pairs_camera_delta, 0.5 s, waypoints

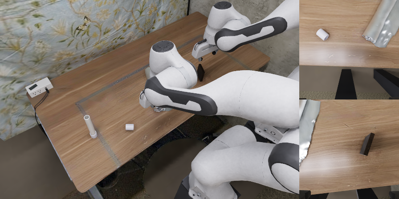R 298 -226 1113, 0 56 83, 86 -42 29, 78. L 48 -2 906, 2 59 81, 77 -53 36, 78. Camera 1035, 0 -59 -81

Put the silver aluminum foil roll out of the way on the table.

R: position x=-224 y=+49 z=+64 rotation rx=-1.7 ry=+8.7 rz=+12.7
